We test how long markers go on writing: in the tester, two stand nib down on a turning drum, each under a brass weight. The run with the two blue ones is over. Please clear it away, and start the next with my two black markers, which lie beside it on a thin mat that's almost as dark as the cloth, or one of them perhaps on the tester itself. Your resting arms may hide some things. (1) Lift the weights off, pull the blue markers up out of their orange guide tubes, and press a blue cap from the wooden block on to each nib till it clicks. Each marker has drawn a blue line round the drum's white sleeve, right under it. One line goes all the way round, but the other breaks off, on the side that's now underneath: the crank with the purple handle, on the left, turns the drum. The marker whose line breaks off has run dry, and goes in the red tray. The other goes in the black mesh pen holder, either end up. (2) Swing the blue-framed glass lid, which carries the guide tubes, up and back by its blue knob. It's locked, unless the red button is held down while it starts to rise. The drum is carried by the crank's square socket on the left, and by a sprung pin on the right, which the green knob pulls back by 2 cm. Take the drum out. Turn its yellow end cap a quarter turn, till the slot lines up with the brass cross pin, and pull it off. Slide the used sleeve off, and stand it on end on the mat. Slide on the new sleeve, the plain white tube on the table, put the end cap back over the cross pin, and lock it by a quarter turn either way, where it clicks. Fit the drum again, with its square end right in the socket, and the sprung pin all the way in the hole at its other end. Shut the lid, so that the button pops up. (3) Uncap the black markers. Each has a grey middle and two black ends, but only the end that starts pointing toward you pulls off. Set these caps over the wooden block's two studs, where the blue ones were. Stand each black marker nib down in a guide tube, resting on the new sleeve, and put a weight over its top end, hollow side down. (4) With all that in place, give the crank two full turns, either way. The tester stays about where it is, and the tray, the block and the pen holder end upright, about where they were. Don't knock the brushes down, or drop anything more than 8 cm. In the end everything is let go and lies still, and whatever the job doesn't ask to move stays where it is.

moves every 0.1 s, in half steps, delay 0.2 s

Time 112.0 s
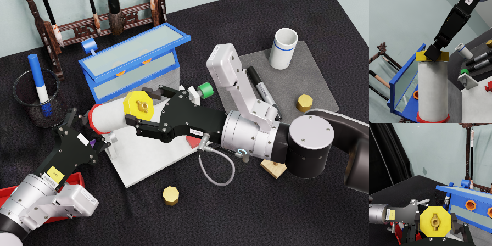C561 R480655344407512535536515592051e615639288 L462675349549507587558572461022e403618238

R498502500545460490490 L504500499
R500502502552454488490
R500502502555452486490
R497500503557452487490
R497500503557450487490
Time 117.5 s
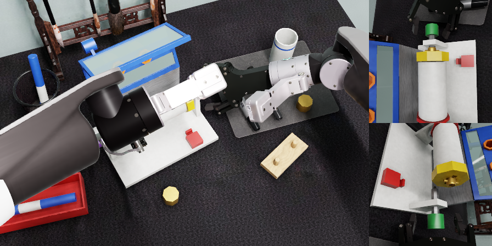C561 R508697377410543507468425558065e589635304 L475686351492589546545544422022e425600270

R498500500500500500460
R498500500500500500464 Le505490503
R500502500500500500474 Le505490503
R500500500500500500474 L501498504
R500500500500500500474
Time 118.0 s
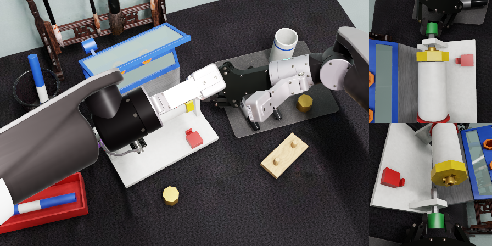C561 R508697377410543507468424557027e589635304 L474686351492589545545543422022e425600270

hold
R511502507
R522502511
R529502517 L494516509
R529502517 L488534518e514496510
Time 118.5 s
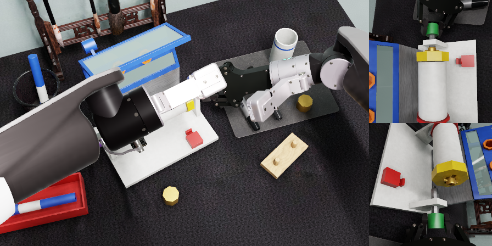C561 R508697377410543507468424557027e587635305 L475686351492589545545544422022e425599270

R518502510 L486546515e518500512
R509502506 L487542511
R507500504 L492534508
R507500504 L495534503
R507502504 L498520501
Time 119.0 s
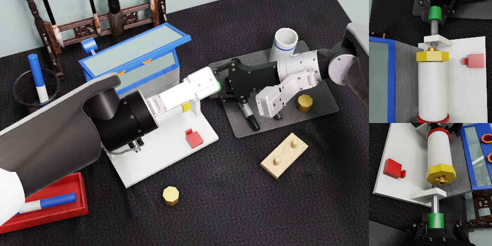C561 R512697379410542506468424557027e583634306 L473694355493589546545544422022e428600272

R505502503 L499510498
R503500503 L499506496
hold
hold
hold
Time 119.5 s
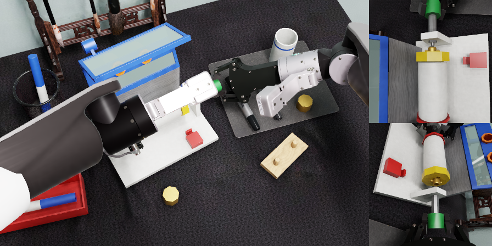C561 R512697379410543507468424557027e583633306 L472697355492589546545544422022e429602272

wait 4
L495500497
L489500493
L489498495
L488496497501498502490
L482498496
L482500496499498504490e500484500
L487502495e503484503
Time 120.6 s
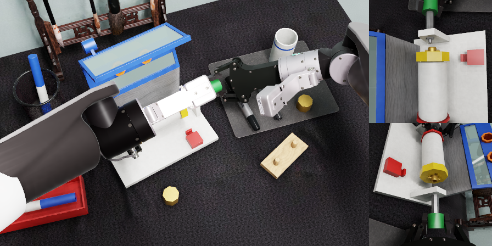C561 R512697379410543507468424557027e583633306 L471697354492588546544544422022e428602272

L492502498
L496502499
L496502499
hold
L500500500
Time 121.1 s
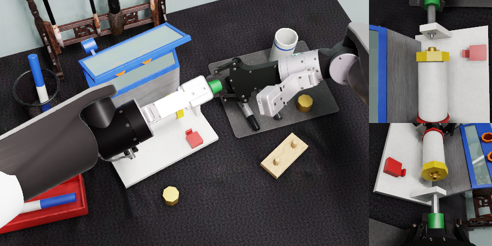C561 R512697379410543507468424557027e583633306 L470697354491589546544545422022e428600272

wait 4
R495500497
R487500493
R480500487
R477500484
R479500485
R482500488
R490500491
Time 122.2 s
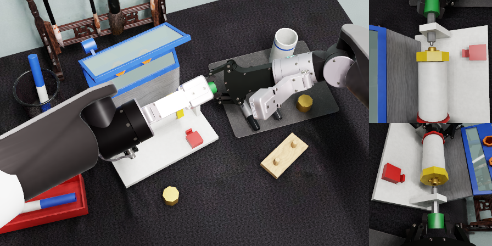C561 R509697378410544507468425557027e587634305 L470697354491589546544545422022e428600272

R493500494
R495500495
R495500495
R497500495
R497500497
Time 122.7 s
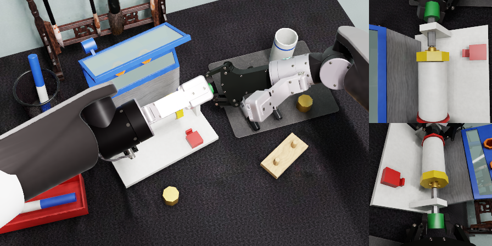C561 R508697377410544507468425557027e589634304 L470697354490589545544545422022e428600272

R497500497
R497500497
R497500497
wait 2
R499500498500500500516 L500500500500500500521
R499500498500500500516 L500500500500500500521
R499500498500500500514 L500500500500500500518
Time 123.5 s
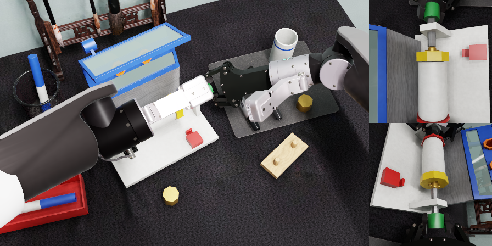C561 R508697377410543507468424557027e589635304 L470697354490589545544545422023e428600272

L500500500500500500505
hold
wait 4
R518492500 L502480490
R535484498 L505460479
R545482500495508497500 L499436477500498492500
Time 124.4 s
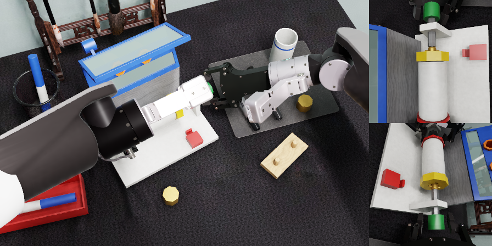C561 R508696376410543507469424557041e591635304 L470697353490589545545545422042e427599271

R541484499488516497500 L493424478500494484500
R527492498481530495500 L468428497498486467500
R516502500473542494500 L456440512493482451500e445474446
R508502494468546495500 L434446528492476445500e449488445
R510502494466548494500 L428446534493474443500
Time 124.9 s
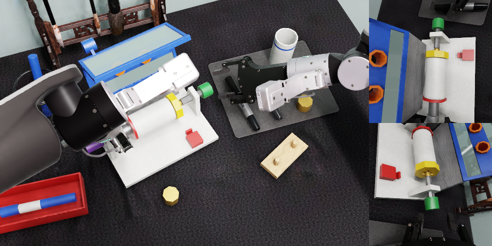C561 R517693379414547519479432570041e605633299 L468682349505591542556533424042e418593264

R509502496466548494500 L429450532491472440500
R508500500469550493500 L433454531491472440500
R508500502469550493500 L442462529491472440500
R504498499468550495500 L448468529491472440500
R506498501466550494500 L459474527491474440500
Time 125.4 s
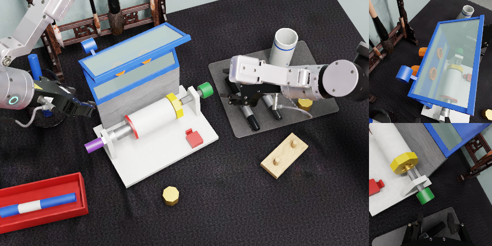C561 R520695380432561540514457589041e614632294 L454669356543581540578489438042e410594254

R500498500466550494500 L463480526491474440500
R499496504468550495500e455534506 L476488523490476440500
R497494503468550497500e443540507 L487494522489476442500
R500498502468552497500 L497502520489476442500
R501500504468552495500 L504504519490476440500e516572502
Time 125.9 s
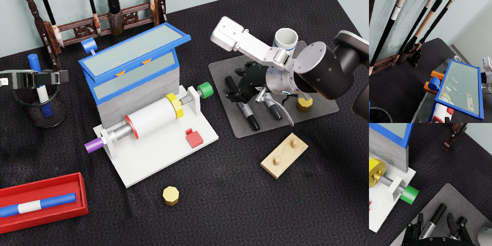C561 R525696382458579545554481582041e609636295 L446661363571552548570443458042e410605255

R497500503468550497500 L512510517488476440500e517574498
R498496508470546497500 L517508516488476436500
R511490515475544492500e460450548 L515514514491478444500
R509490512475540492500e452464538 L516516512491480451500
R505490512483530494500e461472528 L523510518491484459500
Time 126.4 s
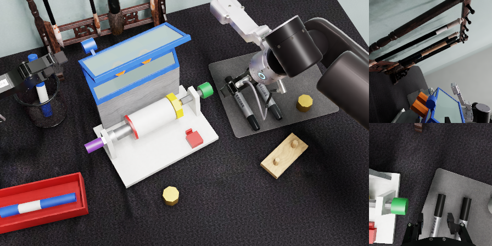C561 R526698381478591535583498556041e595639300 L447659368578515561536410476042e414620256

R499490512493518496500 L532508522493490468500
R498492508499508498500 L542504532496494481500
R495494505 L548504540497498493500
R497492505e511470513 L541500534
R497492505e515462516 L529496525
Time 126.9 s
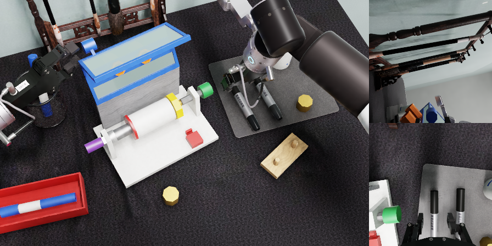C561 R528698382489595528592500539041e589634305 L453661375572497569512402484042e420629257

R506490510 L513498513
R501492506 L507500504
R495496503
hold
hold
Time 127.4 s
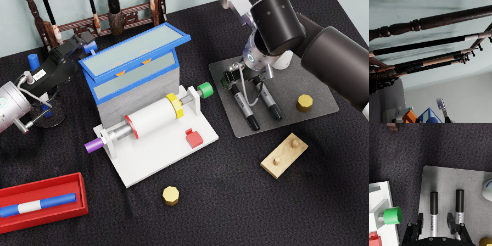C561 R528697383488595529592499539041e590630306 L458660379572497569512402484042e425630261

hold
hold
hold
hold
hold
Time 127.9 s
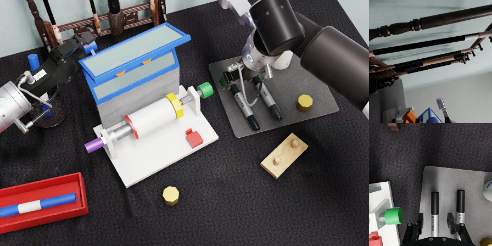C561 R527697383488595529592500539041e590630307 L458660379572497569512402484042e425630261

R499516506 L500500500500500500460
R498532510 L500500500500500500460
R495546511498502500500 L500500500500500500471
R491552512498504500500e475490509 L500500500500500500480
R494544509e481486510 L500500500500500500480
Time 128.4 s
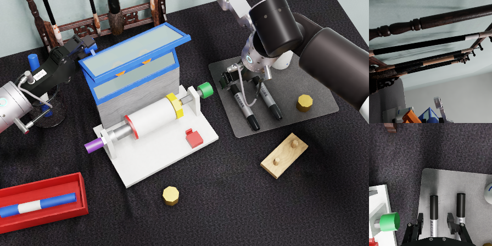C561 R527701385488595529592500539041e589630307 L458660379572497569512402484021e425630261

R500528510 L500500500500500500480
R499512506 L504494493511502507490
R498504501 L508488485520504513490
L517482471534508522490
Re503484507 L524478460544512531490
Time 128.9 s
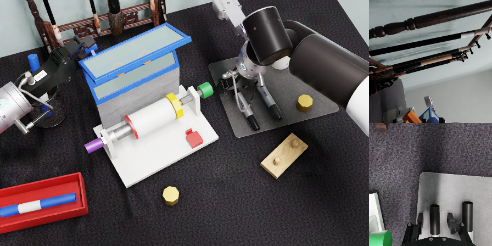C561 R526708386489595528593500537041e585628309 L459660378573496569515403479021e424629261

Re504482507 L528480453548512534490e473502473
L528484449549512536490e472504469
L528490449549510534490
L530496450549510536490
R499502496 L531504448547508538490
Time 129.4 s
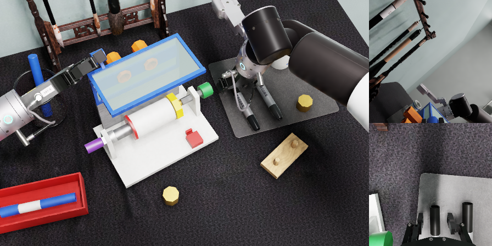C561 R526708387489595529593500537041e585626309 L465655368580493559537428441021e418629255

L531510448546508540490
Re503482507 L528518449548506540490
Re503480507 L528522451548506540490
L528530453547504538490
L525536457547502538490
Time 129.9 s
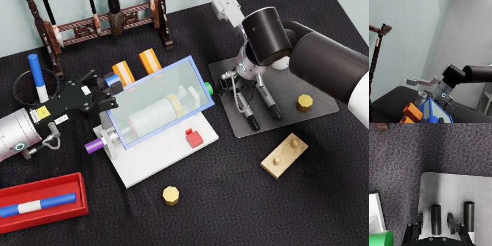C561 R526708386489595528593500537041e585625310 L472658355585499552550477417021e412627248

L524542460547502536490
L521546462549502534490
L518548469545502529490e502522484
L514548475539502526490e505526487
Re501484506 L510542482530500521490
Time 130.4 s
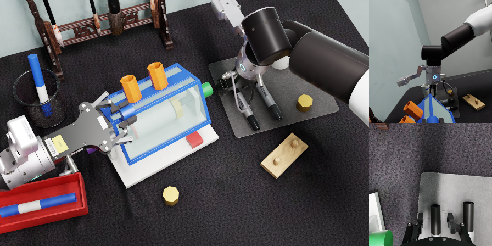C561 R526708386489595528593500537041e585624310 L478667346585504552548533419021e409627244

Re501482506 L507538487523500516490
R503498503 L505532489520500513490
L504532491518500512490
L504526493514500510490
L504524493510500509490
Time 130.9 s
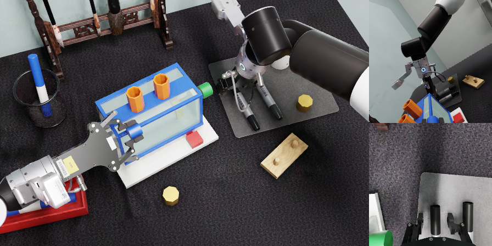C561 R526708386489595528593500537041e585622311 L479675343584505554541560431021e410631242

L503518495505500505490
L503512495
L503512495
L503512497
L503512497
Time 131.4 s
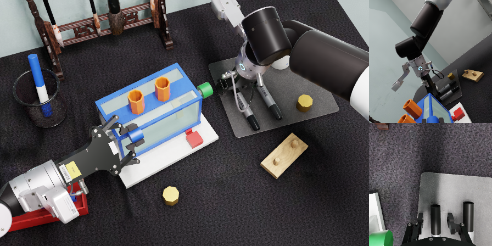C561 R526708386489595528593500537041e585622311 L480677343584504555538567436021e411633242

L503512495
L503512495
L503512497
R500500500500502500460 L501504496498502501520
R500500500500502500460 L500498498498502501520
R500500500500500500471 L500498498498500501518
